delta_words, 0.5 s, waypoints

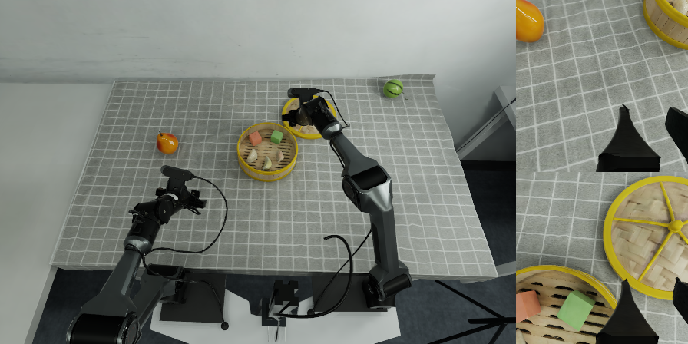R 136 829 653, -6 86 51, 100 2 8, 42. L -216 809 364, 17 79 59, 96 0 -29, 38. Camera 942, -1 88 47, 100 1 0

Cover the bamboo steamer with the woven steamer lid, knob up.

R right 43 down 9 away 63 tipaway 8 ccw 6 open 1 L right 0 tipaway 0 open 1
